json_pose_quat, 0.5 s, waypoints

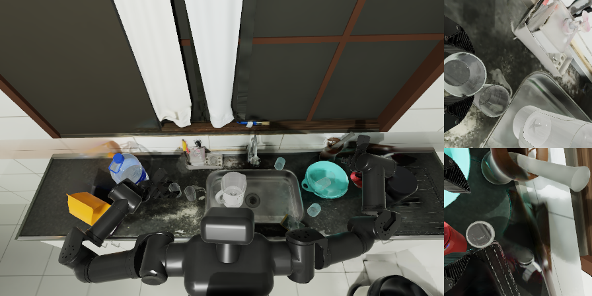R 497 -687 207, 40 -43 -81, -44 -87 24, 79. L 400 281 131, 37 -49 -79, -79 -61 0, 52. Camera -113 4 1321, 54 1 -84, -1 -100 -2
{"right": {"position": [0.497, -0.687, 0.207], "rotation": [0.181, 0.932, -0.186, 0.253], "gripper": 0.079}, "left": {"position": [0.400, 0.281, 0.131], "rotation": [0.144, 0.849, -0.418, 0.290], "gripper": 0.052}}

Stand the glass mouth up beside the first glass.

{"right": {"position": [0.491, -0.698, 0.203], "rotation": [0.213, 0.929, -0.178, 0.246], "gripper": 0.080}, "left": {"position": [0.402, 0.281, 0.118], "rotation": [0.143, 0.848, -0.417, 0.293], "gripper": 0.012}}
